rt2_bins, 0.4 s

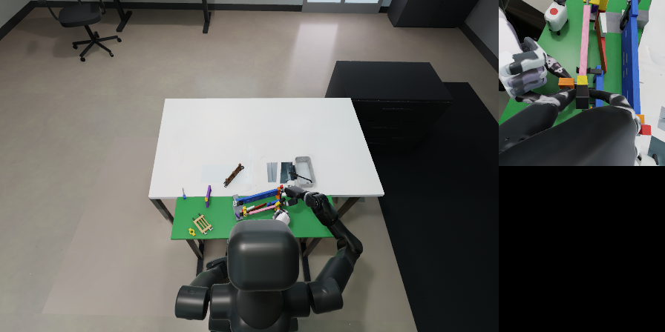R 450 -151 118, -14 53 -83, 95 31 4, 13, tips 3 95 165, 2 130 184, -10 96 122, -27 101 119, -48 106 117. L 427 -140 74, 95 12 -29, 23 -91 36, 13, tips -4 107 162, -3 142 170, 7 110 114, 24 113 115, 42 111 114. Camera -88 40 1249, 56 -3 -83, -4 -100 1

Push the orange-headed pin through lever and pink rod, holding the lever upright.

0 128 128 128 128 128 128 255 128 128 128 128 128 128 128 128 128 128 128 128 128 128 128 132 130 128 128 128 128 255 128 128 128 128 128 128 128 128 128 128 128 128 128 128 128
